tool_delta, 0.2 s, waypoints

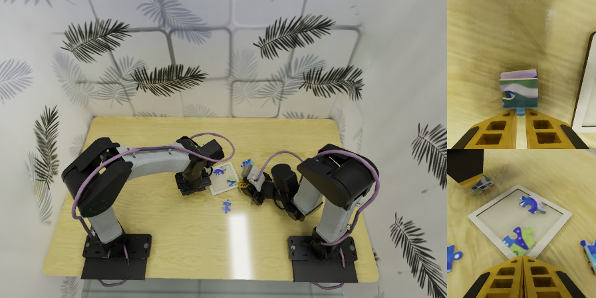R 59 850 328, -80 48 38, 43 0 90, 0. L -100 844 306, -4 100 -2, 95 5 32, 7. Camera 866, 0 88 48, 100 0 0

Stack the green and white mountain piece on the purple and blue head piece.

R478494498501491504500 L503500498498501499496
